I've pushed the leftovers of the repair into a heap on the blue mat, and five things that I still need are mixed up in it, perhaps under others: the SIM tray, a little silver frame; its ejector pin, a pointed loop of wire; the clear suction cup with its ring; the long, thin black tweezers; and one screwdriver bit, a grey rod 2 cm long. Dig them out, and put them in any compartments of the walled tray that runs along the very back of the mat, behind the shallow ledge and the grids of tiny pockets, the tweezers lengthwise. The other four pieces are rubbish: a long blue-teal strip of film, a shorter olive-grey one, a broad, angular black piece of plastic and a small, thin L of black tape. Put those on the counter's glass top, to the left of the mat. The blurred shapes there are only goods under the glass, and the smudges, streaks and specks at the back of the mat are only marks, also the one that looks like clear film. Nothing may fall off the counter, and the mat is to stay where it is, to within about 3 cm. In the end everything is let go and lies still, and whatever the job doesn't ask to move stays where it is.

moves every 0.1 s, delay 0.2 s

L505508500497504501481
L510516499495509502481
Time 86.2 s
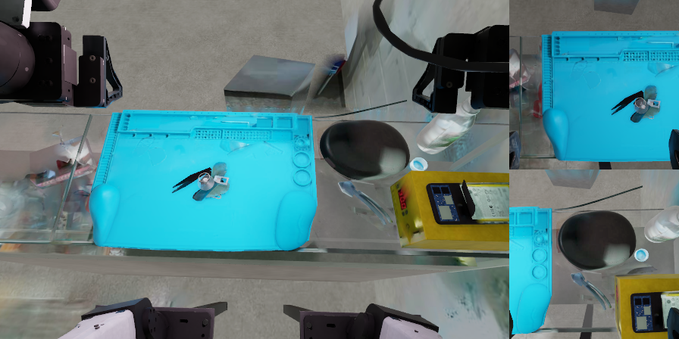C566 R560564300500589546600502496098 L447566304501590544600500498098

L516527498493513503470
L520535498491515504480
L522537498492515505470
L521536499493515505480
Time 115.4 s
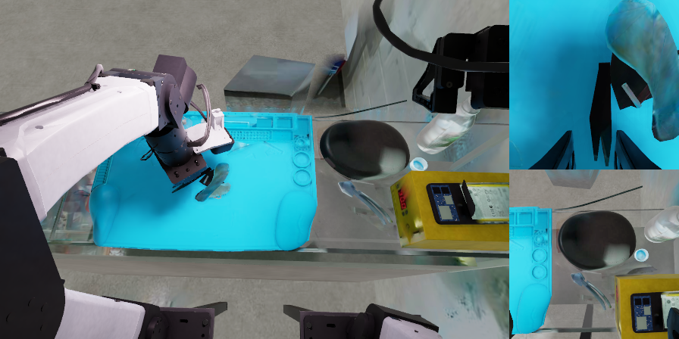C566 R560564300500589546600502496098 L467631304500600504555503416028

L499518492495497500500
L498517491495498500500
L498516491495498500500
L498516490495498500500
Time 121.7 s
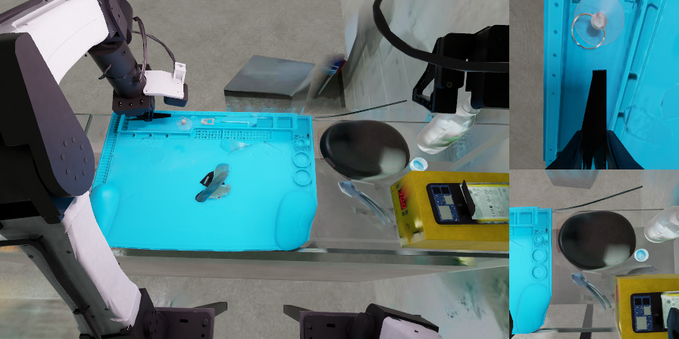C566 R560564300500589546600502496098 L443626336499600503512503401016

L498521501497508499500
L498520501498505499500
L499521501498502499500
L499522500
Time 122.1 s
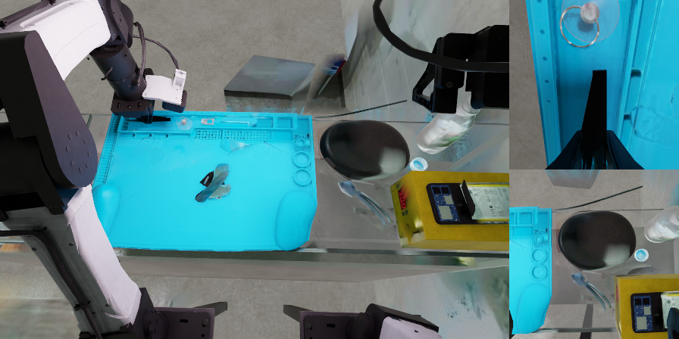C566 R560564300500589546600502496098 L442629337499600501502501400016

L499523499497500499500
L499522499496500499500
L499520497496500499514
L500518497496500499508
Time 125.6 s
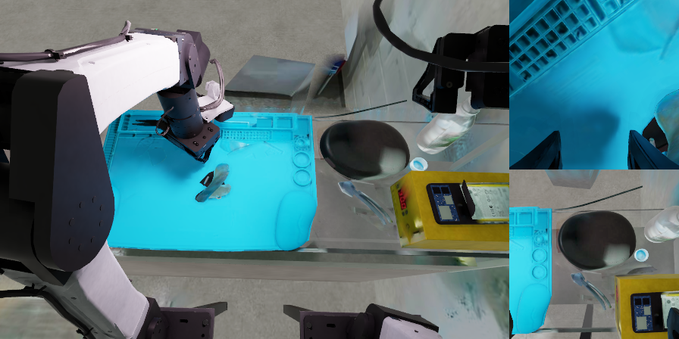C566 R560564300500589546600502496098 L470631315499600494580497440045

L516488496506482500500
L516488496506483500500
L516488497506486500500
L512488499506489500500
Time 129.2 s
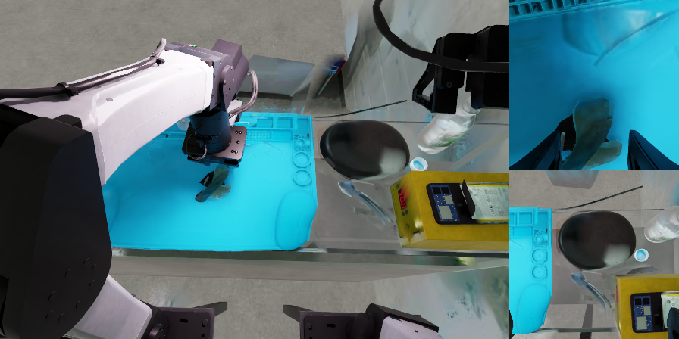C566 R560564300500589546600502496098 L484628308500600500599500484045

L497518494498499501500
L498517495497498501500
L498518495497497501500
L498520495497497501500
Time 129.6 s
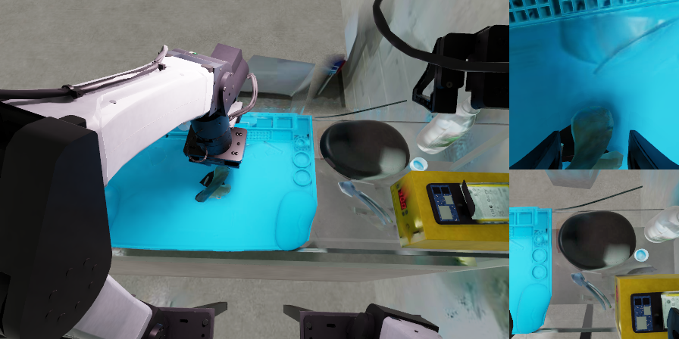C566 R560564300500589546600502496098 L484630309501600502599499484045

L498519493496498501500
L498517493496498501500
L498516493496499501500
L498515492496499501500
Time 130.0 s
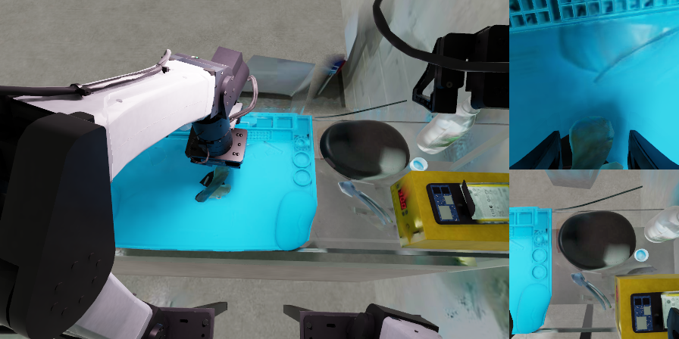C566 R560564300500589546600502496098 L484632310501600503599499486045

L497514491496499502500
L497514491496499502500
L497513491496499502500
L496513491495499501500
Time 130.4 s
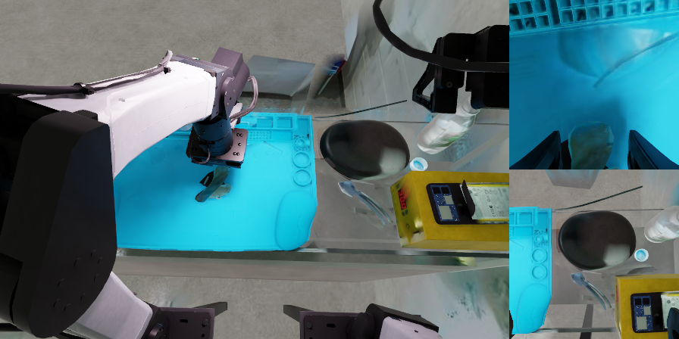C566 R560564300500589546600502496098 L485632310501600503599499487045

L497511492496500501500
L499506495
L500502498
hold
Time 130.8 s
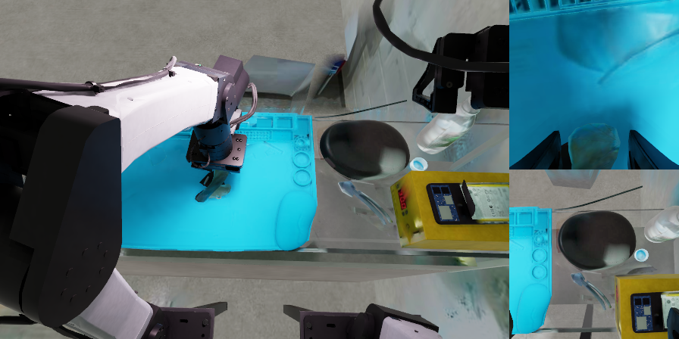C566 R560564300500589546600502496098 L484635308500600500599500487045

hold
hold
L501500499499500500481
L501500499500500500481
L500500499499500500490
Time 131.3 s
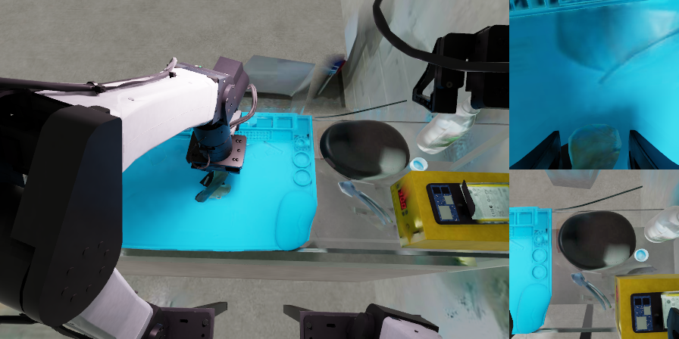C566 R560564300500589546600502496098 L484635308500600500599500487041

hold
hold
hold
L501495501500500500506
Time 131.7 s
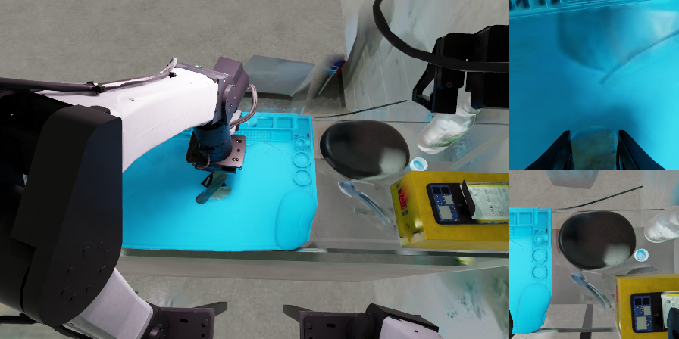C566 R560564300500589546600502496098 L483636308499600500599501487031

L502490502
L501480501
L500470501
L500473502
L500479502
L501484502
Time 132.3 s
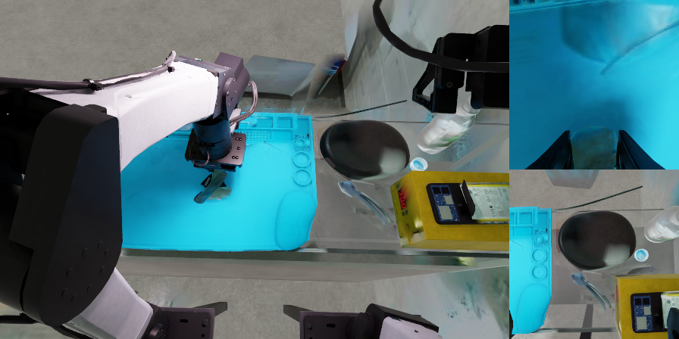C566 R560564300500589546600502496098 L483633308498600497599501487031

L501486503503500499500
L502486505504500499500
L502486506504500498500
L502487506504500498500
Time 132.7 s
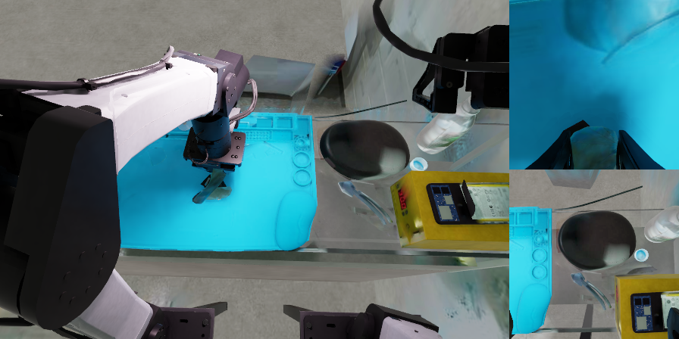C566 R560564300500589546600502496098 L483632307498600496599502487031

L501491505503500499500
L501496502
hold
hold
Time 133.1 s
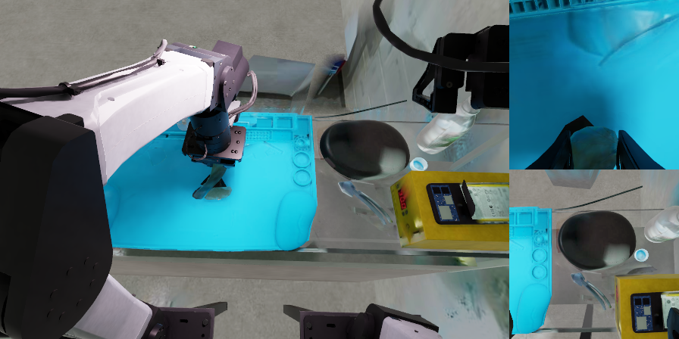C566 R560564300500589546600502496098 L483628308499600500599501487031

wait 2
L492501503500498500500
L483501506500497500500
L471501511500495500500
L462500514500495500500
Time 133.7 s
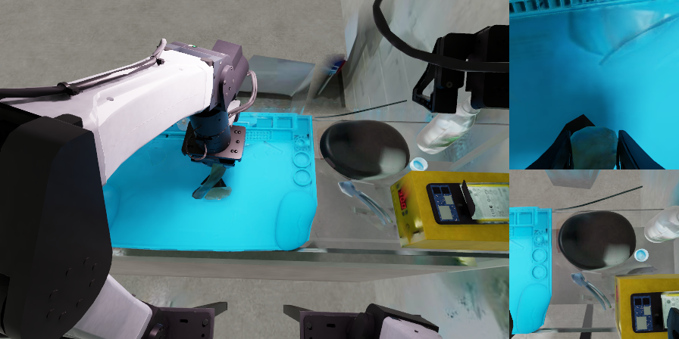C566 R560564300500589546600502496098 L483628308499600499599501488031

L459500515500496500500
L459501514499497500500
L460503513498498500500
L460506512498499500500
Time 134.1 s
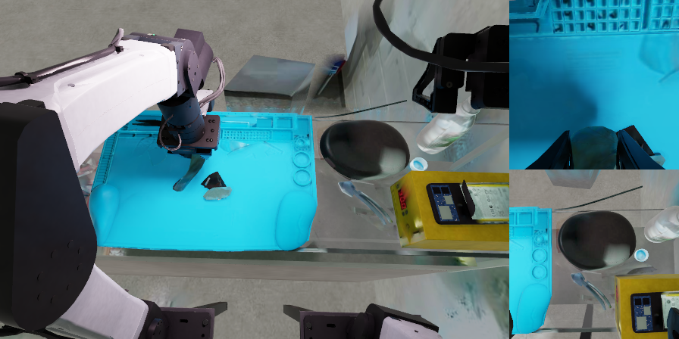C566 R560564300500589546600502496098 L471626313500600501600501496031

L459508512497499500500
L459508511497498500500
L460507512497498500500
L460507512497498500500
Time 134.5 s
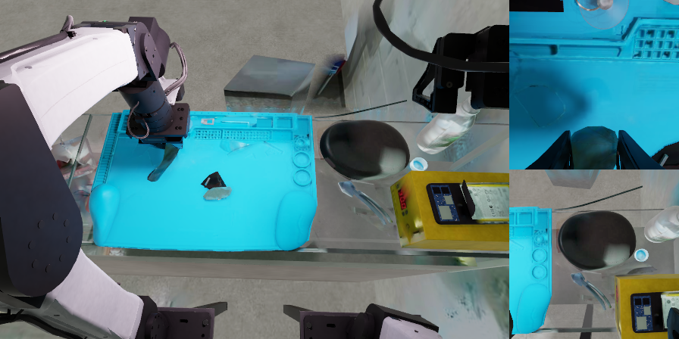C566 R560564300500589546600502496098 L457625318499600502600501502031

L460508512497498500500
L459508511496498500500
L459509510496498499500
L459508510496498499500
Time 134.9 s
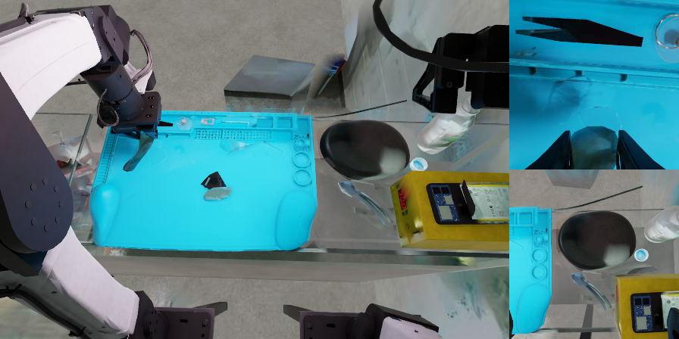C566 R560564300500589546600502496098 L444625323499600503600501507031

L460509509496498499500
L461509509496498499500
L461510509496497499500
L460510509496497499500
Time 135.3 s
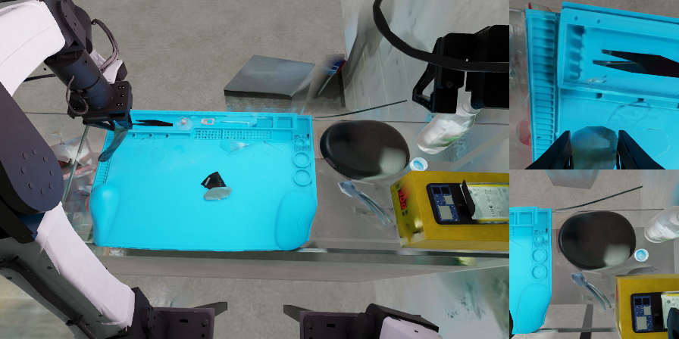C566 R560564300500589546600502496098 L430624329499600503599501512031

L460511509496497498500
L461512508496497498500
L475513502495499498500
L480519500495499498500
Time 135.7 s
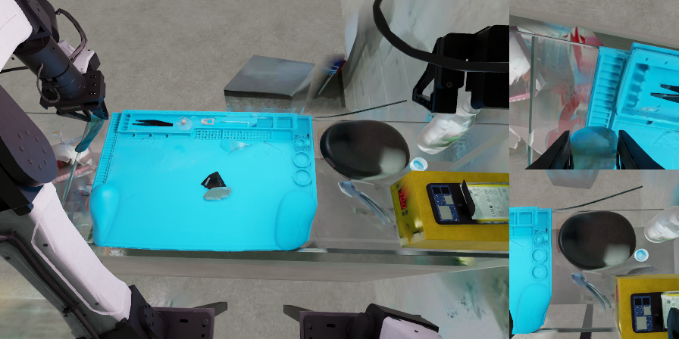C566 R560564300500589546600502496098 L418624333498600503599501517031

L484523499495499498500
L482525502496498498500
L485523500496498498500
L489523498497498498500
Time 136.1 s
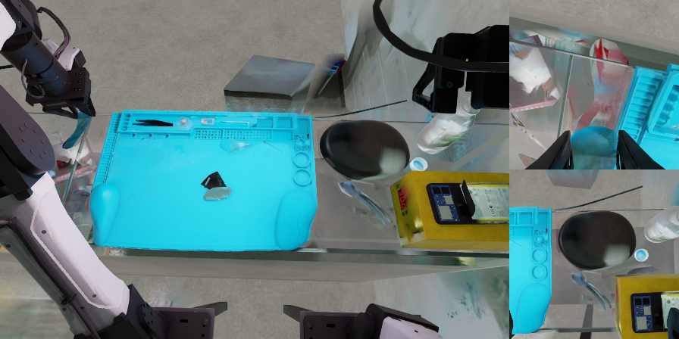C566 R560564300500589546600502496098 L409625336498600502598501520031

L495523498497498498500
L497524499497498499500
L497526499497498499500
L497527499498498499500
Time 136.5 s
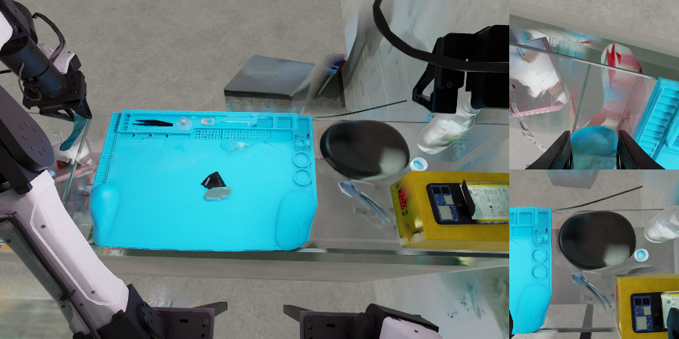C566 R560564300500589546600502496098 L406628337499600501598501522031

L497527499498498499500
L498527498497498499500
L498526498497498498500
L498526498497498498500
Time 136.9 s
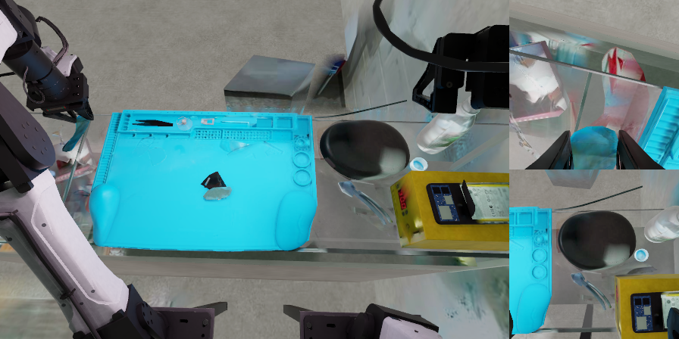C566 R560564300500589546600502496098 L405631337498600502598501522031

L498524497497499498514
L498521497497499498508
L498519497497499499500
L499518497497499499500
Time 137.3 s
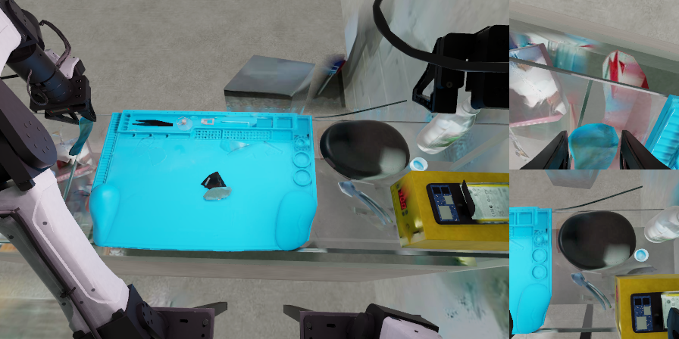C566 R560564300500589546600502496098 L405633338499600501598501522038

L499518497497499499500
L498518497497499499500
L499516497
L499510497
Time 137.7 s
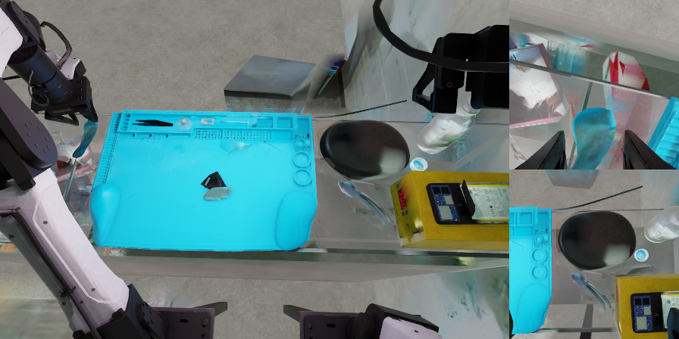C566 R560564300500589546600502496098 L405634338499600501598501522039

L499504497
L499500498
hold
hold
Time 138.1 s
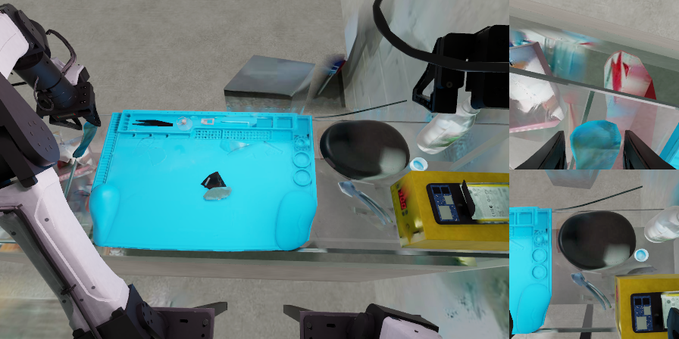C566 R560564300500589546600502496098 L405637337500600499597500523039

L499493502
L498486505
L499477504500502500500
L500471502500506500500
L514472492499509499494
L526473485499511499494
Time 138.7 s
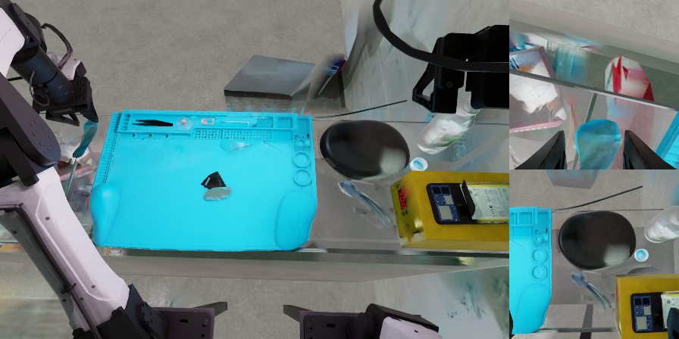C566 R560564300500589546600502496098 L404635339499600500597501523039

L537476481500512499491
L541473484503513501494
L542474491506514502491
L540479493507514503494
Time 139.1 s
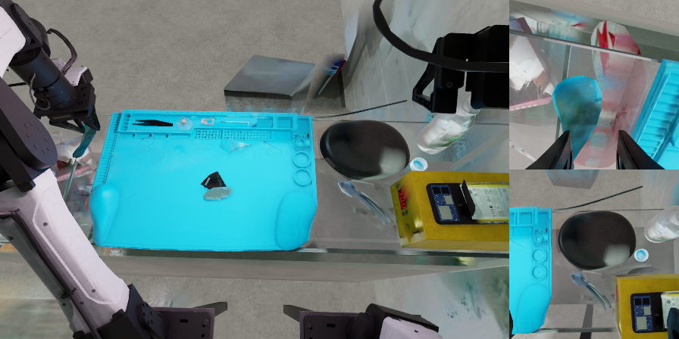C566 R560564300500589546600502496098 L411633331502600493599499517029

L538484492506513502491
L538486491506513502494
L538486491507513502500
L539485491507513502500
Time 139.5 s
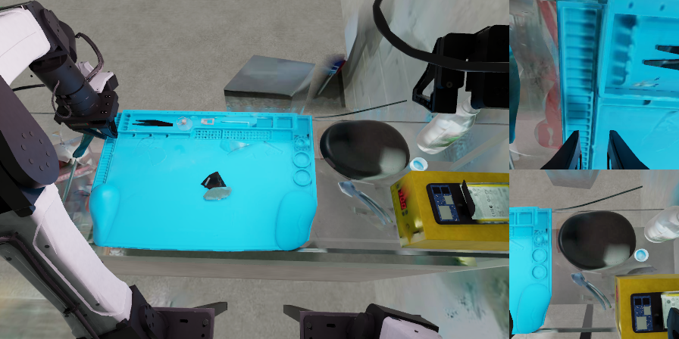C566 R560564300500589546600502496098 L424631325502600493600499505018

L539485491507512502500
L538486492507512501500
L539487490506512501500
L539488489505511501500
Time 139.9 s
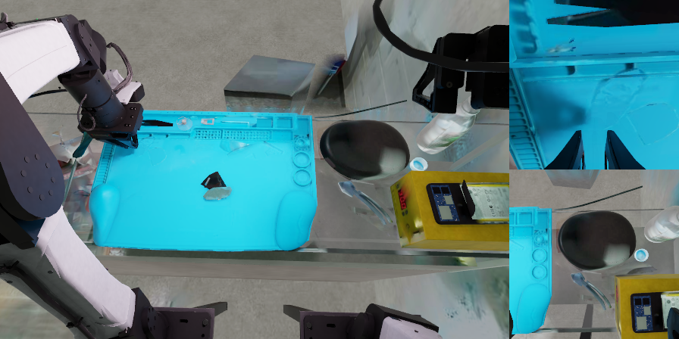C566 R560564300500589546600502496098 L437630320501600494600499493017

L540488488505511501500
L540488488505511500500
L539489487505510500500
L539489487505510500500
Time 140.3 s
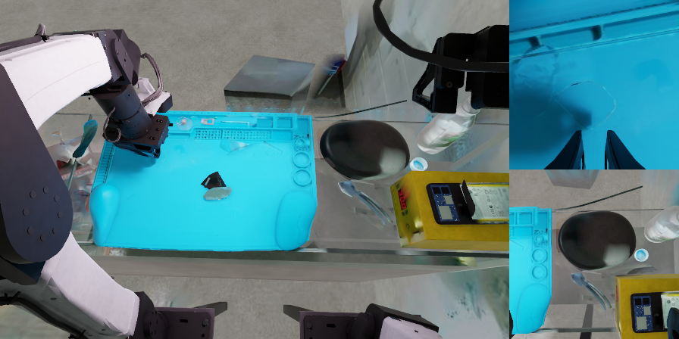C566 R560564300500589546600502496098 L449630314500600495598499480017

L540490487505509500500
L538490488505508500500
L527490492505506500500
L522490494504505499500
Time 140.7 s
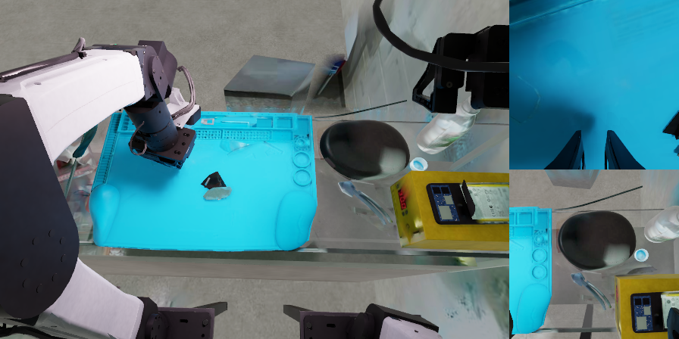C566 R560564300500589546600502496098 L460630309499600495596499470017

L520491495504504499500
L520491495504504499500
L520491494504504499500
L516490496504503499500
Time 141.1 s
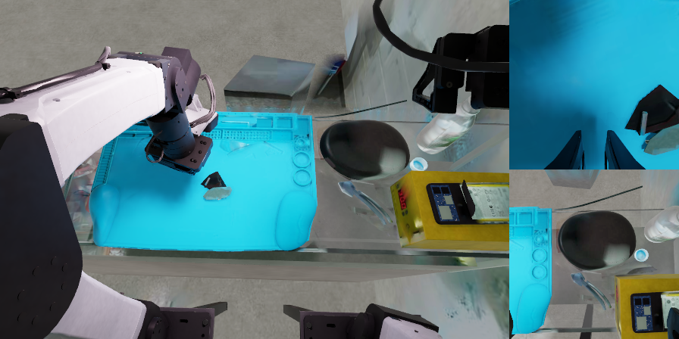C566 R560564300500589546600502496098 L469630305499600496593500464017

L513490498504503499500
L512491498504504499500
L512491498504505499500
L512491497503505499500
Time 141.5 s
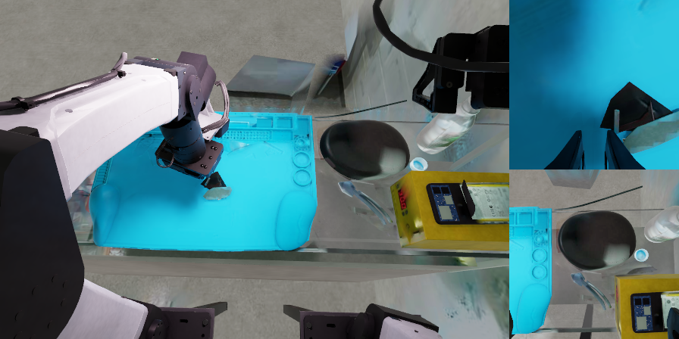C566 R560564300500589546600502496098 L473630303499600496592500461017

L511490498503505499500
L509490499503504499500
L506490500503503499500
L504490501503502499500
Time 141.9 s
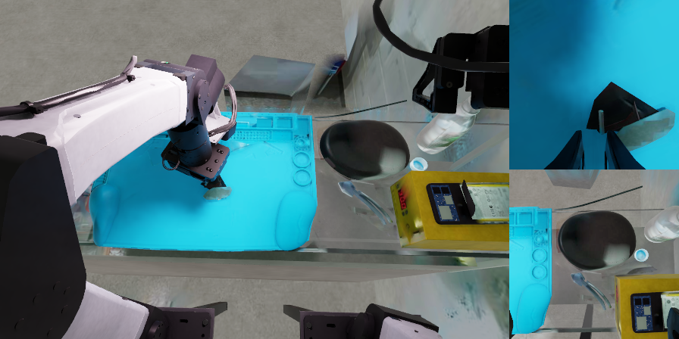C566 R560564300500589546600502496098 L475630302498600497591500458017

L504490501503502499500
L504490501503502499500
L504490501503502499500
L503491501503502499500
L502494500
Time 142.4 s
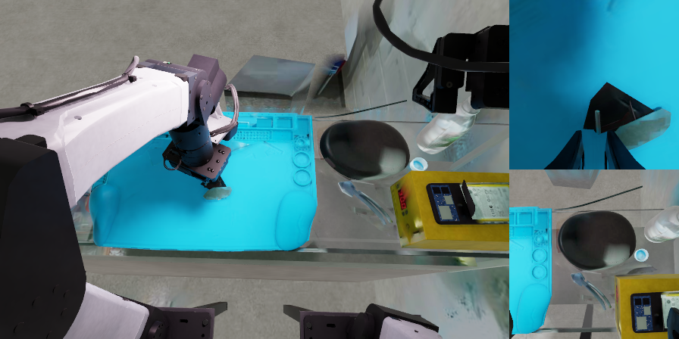C566 R560564300500589546600502496098 L476629302499600497590500457017

L501498499
hold
hold
hold
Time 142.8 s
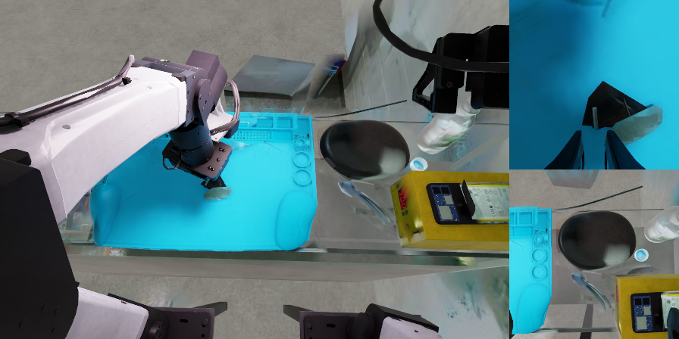C566 R560564300500589546600502496098 L477627302499600500590501456017

hold
L500507499
L500512499
L500516499500499500500
L500516501
L501514503
L501514504
L501515503
